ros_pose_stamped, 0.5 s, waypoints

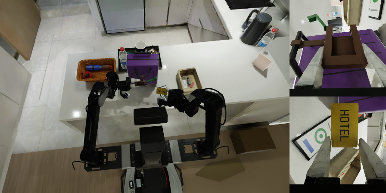R 359 -145 123, 81 27 -53, 57 -12 81, 45. L 441 34 143, 9 -99 -10, 1 10 -99, 58. Camera -141 27 1065, 46 -3 -89, -10 -100 -2
right_pose: {position: {x: 0.3588, y: -0.1452, z: 0.1230}, orientation: {x: 0.608, y: 0.627, z: 0.434, w: 0.222}}
right_gripper: {position: 0.0455}
left_pose: {position: {x: 0.4408, y: 0.0342, z: 0.1429}, orientation: {x: -0.026, y: 0.742, z: -0.669, w: 0.036}}
left_gripper: {position: 0.0579}

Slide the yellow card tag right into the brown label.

right_pose: {position: {x: 0.3674, y: -0.1230, z: 0.1580}, orientation: {x: 0.529, y: 0.643, z: 0.479, w: 0.276}}
right_gripper: {position: 0.0000}
left_pose: {position: {x: 0.4408, y: 0.0342, z: 0.1429}, orientation: {x: -0.032, y: 0.742, z: -0.669, w: 0.033}}
left_gripper: {position: 0.0173}
